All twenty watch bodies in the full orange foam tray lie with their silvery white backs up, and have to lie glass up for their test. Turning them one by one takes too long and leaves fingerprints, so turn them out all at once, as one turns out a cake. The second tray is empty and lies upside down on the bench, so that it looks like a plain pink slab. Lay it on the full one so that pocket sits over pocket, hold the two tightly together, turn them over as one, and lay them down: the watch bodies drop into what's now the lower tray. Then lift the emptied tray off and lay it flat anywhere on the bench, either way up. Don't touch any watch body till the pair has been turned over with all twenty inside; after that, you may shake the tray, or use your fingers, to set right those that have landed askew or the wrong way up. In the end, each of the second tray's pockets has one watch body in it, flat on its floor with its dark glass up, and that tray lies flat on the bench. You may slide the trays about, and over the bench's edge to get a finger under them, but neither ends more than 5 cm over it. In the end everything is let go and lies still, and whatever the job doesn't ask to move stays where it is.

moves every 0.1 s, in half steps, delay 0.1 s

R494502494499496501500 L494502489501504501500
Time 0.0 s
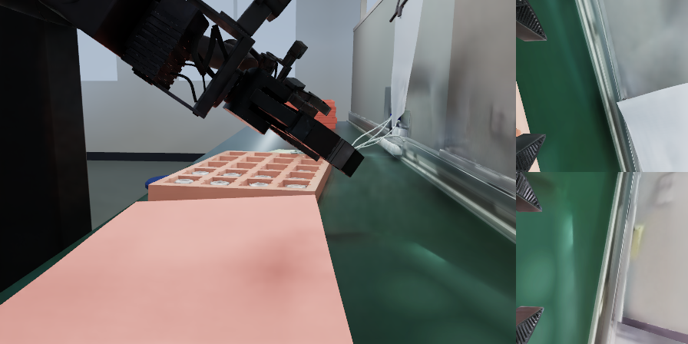C510 R530523383580558516519501402103e404448396 L551521573573557462454501411104e442457543

R490504487496492504500 L487504476506506503500
R480508472490488507494 L475508455510512504493
R473510462486482508494e495474438 L465512439513516507493e439488510
R472510463489484508494e496474439 L463514440511514506494e435484522
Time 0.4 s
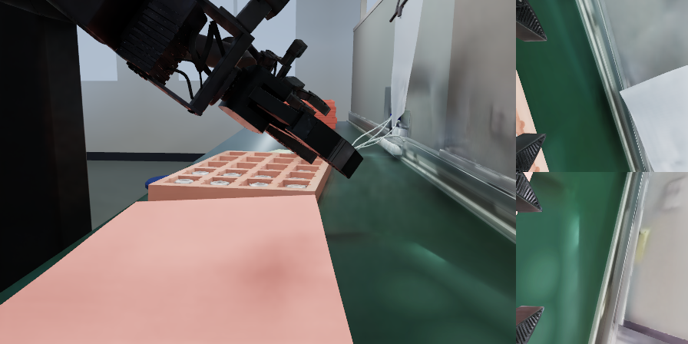C510 R528524380577561519526497404101e404446392 L549521567570560462449504414102e438457542

R470512465489482508492 L456518439514518509492
R469512466489480508494 L454518436513518510494
R468512459486480511500 L461512432513518507500
R469512457486482511493 L459514431513518507493e450478524
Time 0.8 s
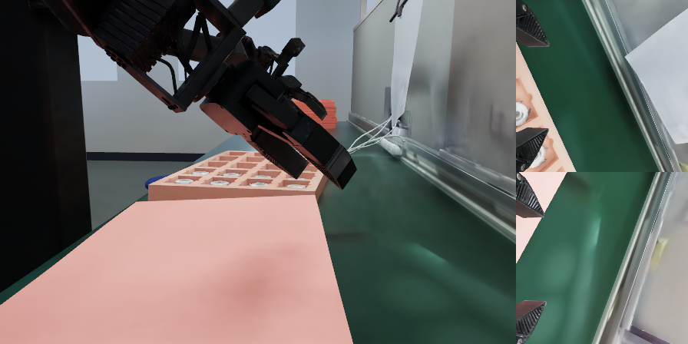C510 R522526373570567524539492408093e404441381 L541524555563567460439509421093e428454543

R470512459487482510494 L459514431513518507494e450474538
R470512459487480510495 L452516432516520510500
R469510457486480508492 L455516432514518509493
R469510457486480508494 L459512431513518507494e472480525
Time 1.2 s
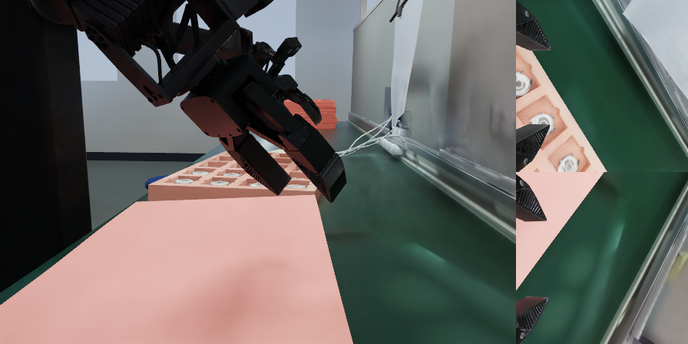C510 R516528366562574527552487416087e406437373 L534526542554574460430514430087e420451547

R468512459486480511495 L459512431513518507500e476478535
R469512457486480511493 L455512432514522509493
R470510462487480510494 L458512432514520509494
R469512460487482510500 L459512431513518507495
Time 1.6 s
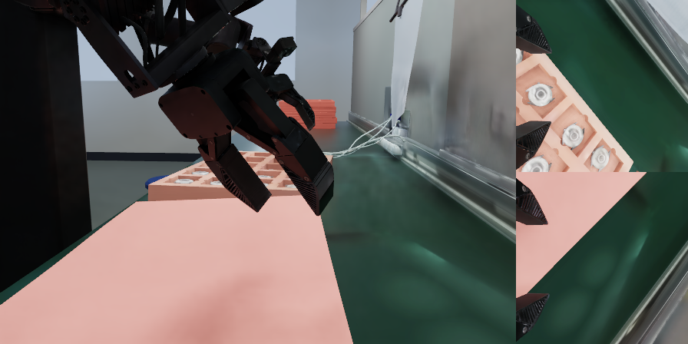C510 R510530358553580528564483425080e408433367 L527529530546580462421516440080e416448550

R470510459487480510493 L462510428513518507493e498490521
R469512460487480510494 L461510429513518507494e504492527
R473510459486480508495 L462508431514520506500
R472510460487480510493 L461510429513518507493
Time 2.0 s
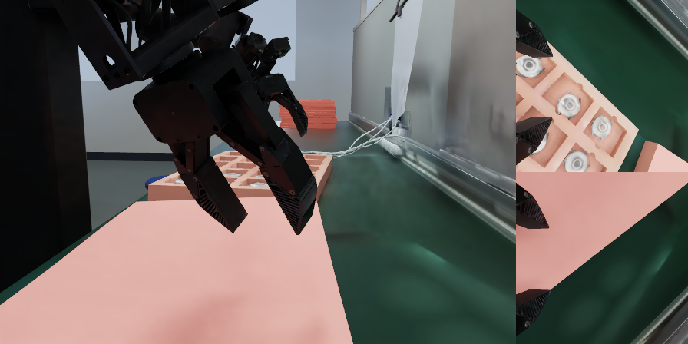C510 R504532350544586527575482437073e411429361 L519531517537586466414518452073e416447552

R472510460487480510494 L462510428513518507494
R473510459487480510500 L466508429511520506495
R472510460487480510493 L465508428511520506493e524512499
R473510459486482508494 L468508431513518507494e528514494
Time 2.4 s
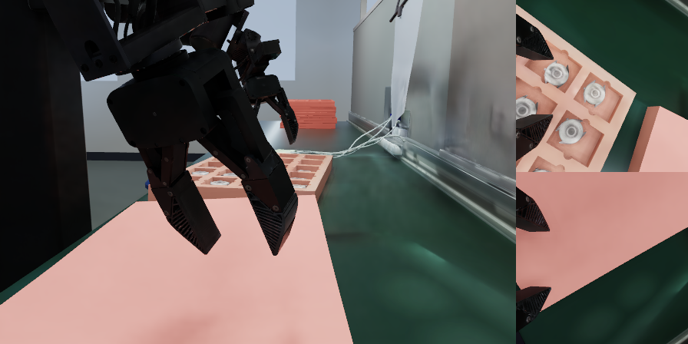C510 R498534343534591525585482450066e415425357 L511534504529591470408517464067e417448550

R472510460487482510495 L468508428513518507495
R472512460487480510493 L469512429511518506493
R473514459487480510494 L466516426511518506494
R475516460489482508500 L466518429511518506500
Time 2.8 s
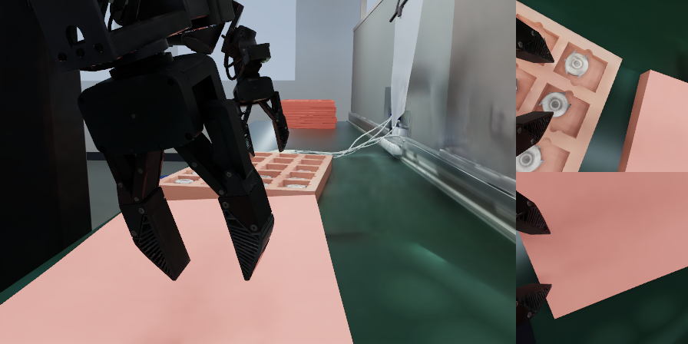C510 R492537335524595520592484464059e419423354 L504536491521595477404515477060e423451547

R475518460487482507493 L466520429511518506493e540520469
R476520459486482508494 L468522433513516507494e544520468
R476520462489482508500 L472520435511518506495
R490512476493488504500 L486512455506512503500
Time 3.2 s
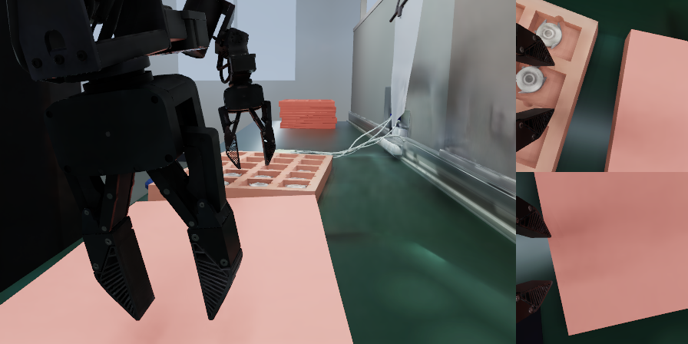C510 R486541328516598515597487478052e424423352 L497540479513598483401512490053e429455541

R492510477493492504495 L486512463506508503495
R490510479493490504495 L483514466508508503495
R486510477493490504500 L480512457507510504500e535510476
R492508480494490503500 L487510467506508503500e538508485
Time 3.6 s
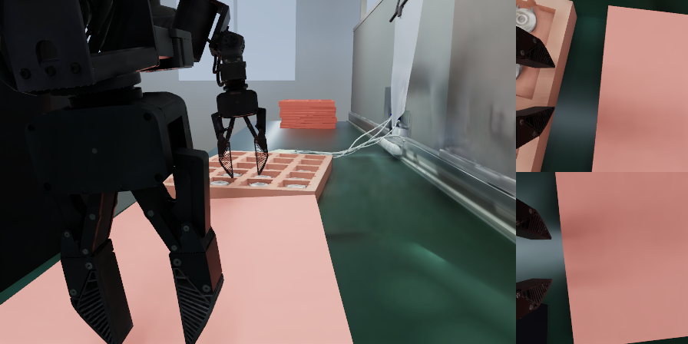C510 R483543324512599511599490486048e428423352 L493543471510599487400510497048e432457535

R493508484496492504500 L496506476506508500500
R496506487497496503500 L493506482504506501500
R497504492497496500500 L493504482
R496504493497496500500 L496504487503504500500e524504496
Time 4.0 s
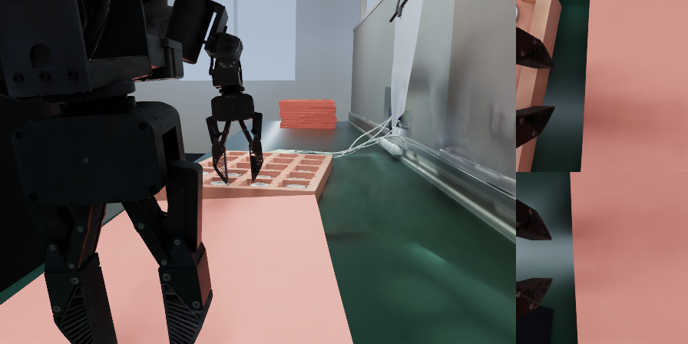C510 R482545321509599508599492491047e431424352 L491545466508599490400508502047e437458532

R494504494497496503500 L494504489e528504497
R496504493 L500504489503506500500
R497504492499496501500 L499506490
R497504494 L497504492503502500500
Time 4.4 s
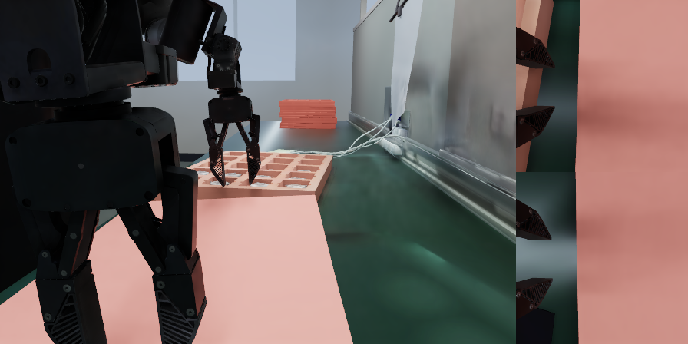C510 R480546319507599507600493494047e432424352 L490546464507599492400508504047e441458531

L497502494
Le513502501
Le513500504
hold
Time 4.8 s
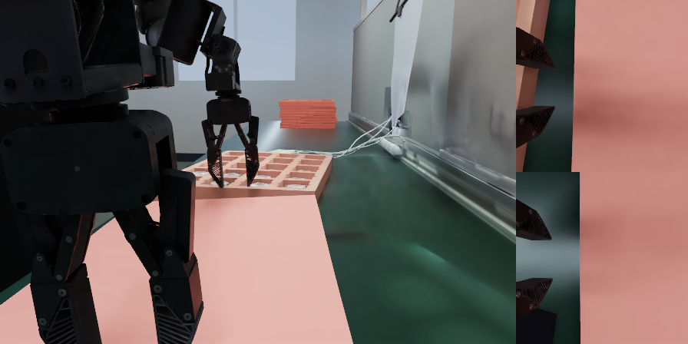C510 R480546319507600507600493495047e433424352 L489546463507599492400507505047e442459530

hold
hold
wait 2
R500508503 L499508499
R503518506 L500518497
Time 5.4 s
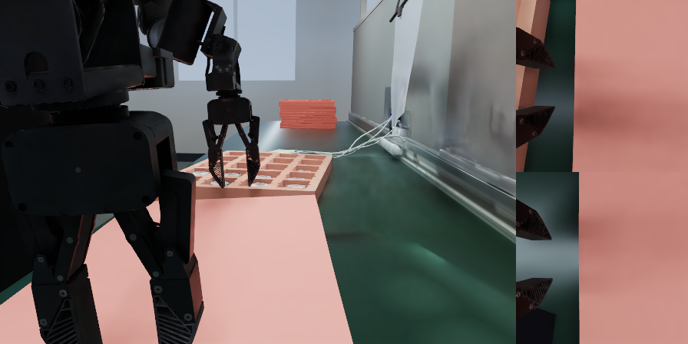C510 R480546319507599507600493495047e434425352 L489546463507599493400508505047e442459529

R506536517 L500538492
R510550524 L501552487
R510542535 L497542477e519500470
R511528540 L497526469e524500468
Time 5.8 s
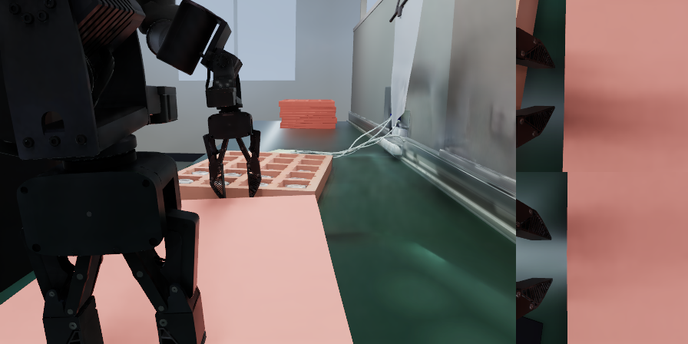C510 R480554322507600507600493495047e437429355 L489554461507599492400508505047e443459526

R505512540 L506506460
R500506540 L502500462
R498494530 L499490470
R500490531 L499480470e518500496
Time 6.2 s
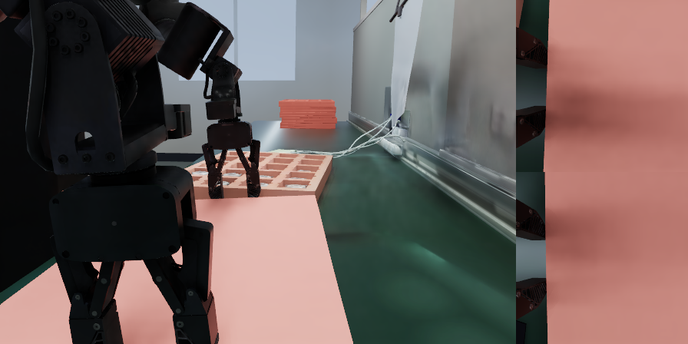C510 R482556326507600504600493494047e433430356 L489557458507600495400507504047e446459522

R500472534 L500458475494502500500e524502510
R501456538506496500500 L510440479493504499500
R503442540506496500500 L509426480493504499500
R498438544506496500500 L506422486494504497500
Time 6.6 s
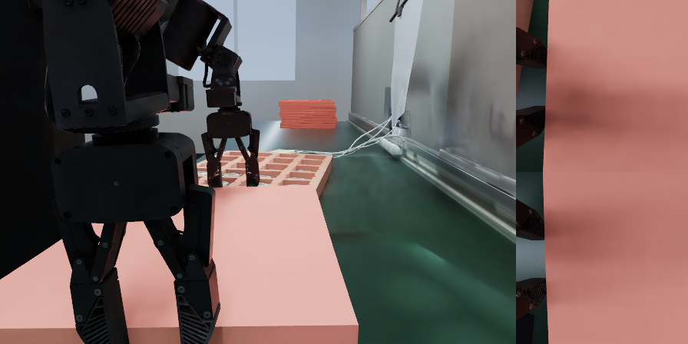C510 R482549327507600503600493493047e427425353 L489550459506600496400506503047e449459524

R498452541507496499500 L504436482494504497500
R497468540508496500500 L503454480493504499500
R494488537507496501500 L503472477493504499500
R498496535508496500500 L504482476494504497500e493500493
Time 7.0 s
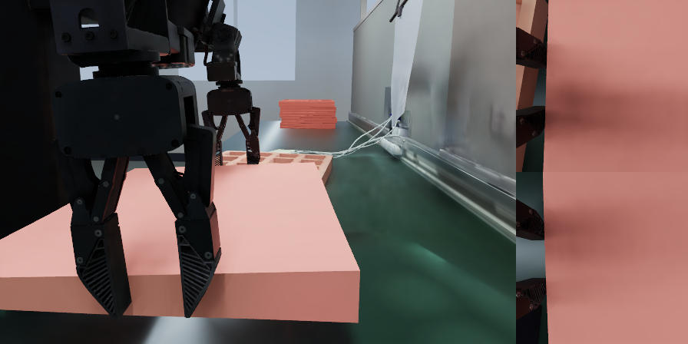C510 R482540328507600502600493493047e421418350 L489541460506600495400506504047e452459528

R498502535508496500500 L502486476e490500490
R500502534508496500500 L496490476
R500502534508496500500 L497490475
R500502534508496500500 L499490476
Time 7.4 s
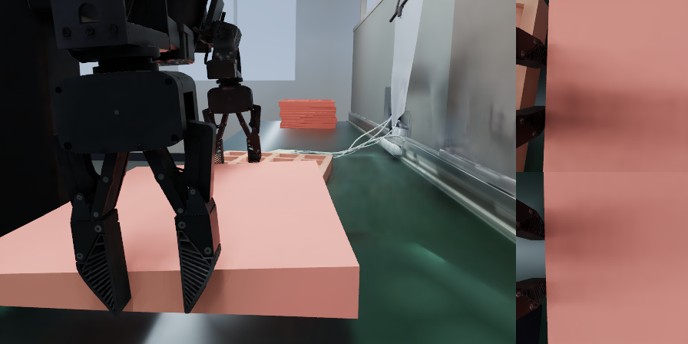C510 R482539328507600503600493493047e420417350 L490541460507600495400507504047e451459528

R500502534508496500500 L499488476
R500502534508496500500 L499488476
R500502542508496500500 L501488484
R498500552507496501500 L504486493
R502498579507498501500 L508484520494504500500
R502496602508498500500 L514482542494504500500
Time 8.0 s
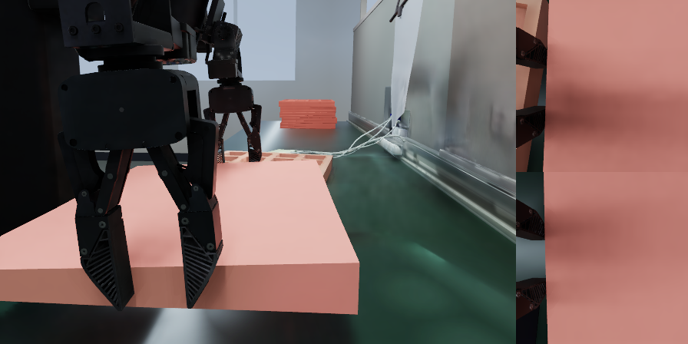C510 R483539331507600502600493493047e419417350 L490540462507600495400507504047e451459531

R500500588510498499500 L510486527
R498500586508498500500 L508488525e483496534
R500500596508498500500 L510488535494506500500e480492545
R504498612510498499500 L513490552
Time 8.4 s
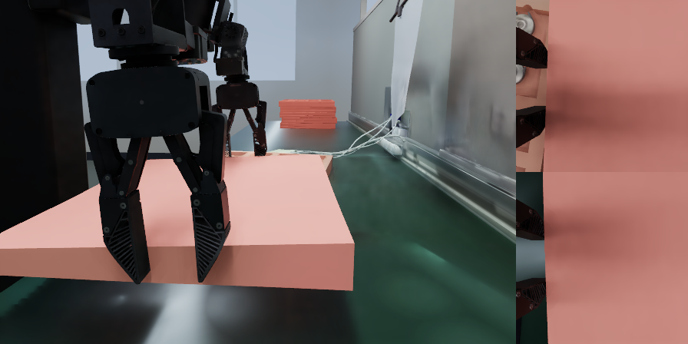C510 R484538341507600502599493492047e415418352 L493539473507600495400507505047e451458540

R500500610508498500500 L510490552496504501500
R501500612508498500500 L513490552496504501500
R499500616510498501500 L514492557497506500500
R498500586510498501500 L507492527496504499500
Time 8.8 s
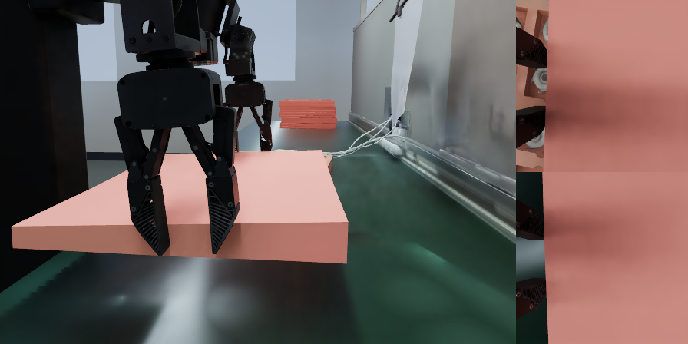C510 R485538355508600501599493490047e412420355 L496539487506600495400507507047e449455552

R501500586510498499500 L507492527
R501498595507498499500 L507492535493506501500
R501498617508498500500 L514492557496506501500
R501498589510498501500 L507492530
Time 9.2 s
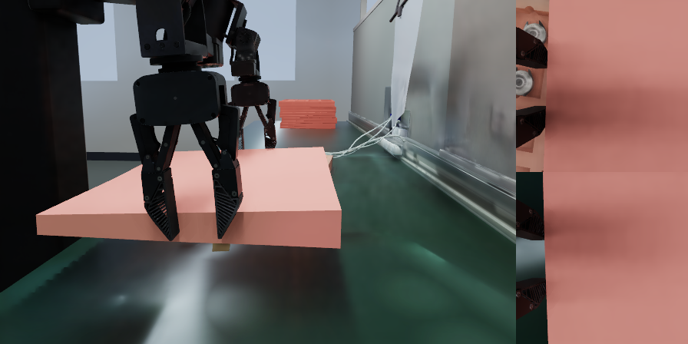C510 R485538367508600501599492489047e410424358 L499539498507600494401507509047e448451562

R502498588510498501500 L506492528e487484527
R502498593508498500500 L507492535494504500500e484478535
R502498616510498499500 L511496557
R500498585508498500500 L503496525
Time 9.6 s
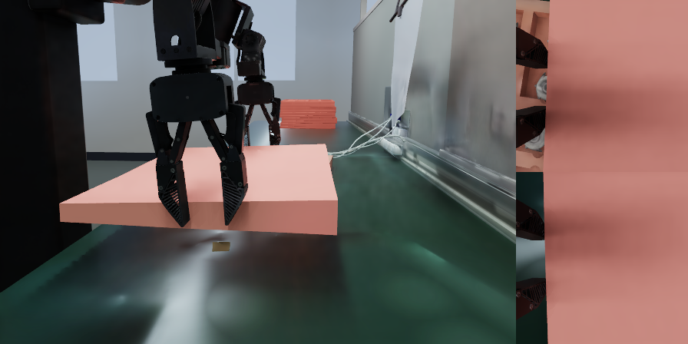C510 R486538378508600501599492488047e409429362 L502539509507600494401507509047e447446570

R501496586508498500500 L504494527496506501500
R501496595507500501500 L506494534493508501500
R501496617511500500500 L514494559
R501496586511498500500 L504494527
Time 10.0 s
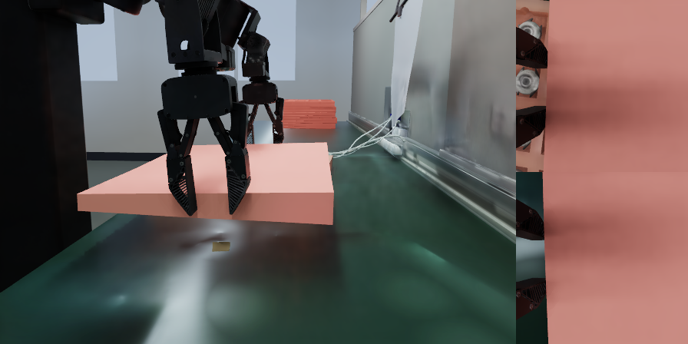C510 R487538390508600501599492486047e409434367 L504539520507600494401507511047e446440577

R501496583508498500500 L503494525
R501496592507498501500 L504496533496506501500
R501496615510498501500 L511496557
R500494585508498500500 L503498525
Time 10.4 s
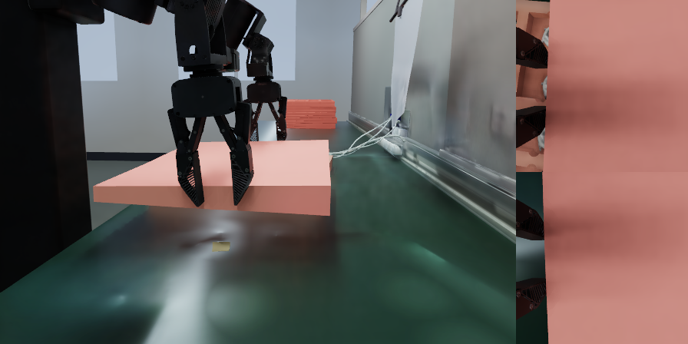C510 R488538401508600501599492485047e410439373 L507538531507600494401508513047e447434583

R500494585508498500500 L501498527496504501500
R500496593507498501500 L503498534493506501500
R499496616510498501500 L511498557496504501500
R497498585510498501500 L501498527e494484511
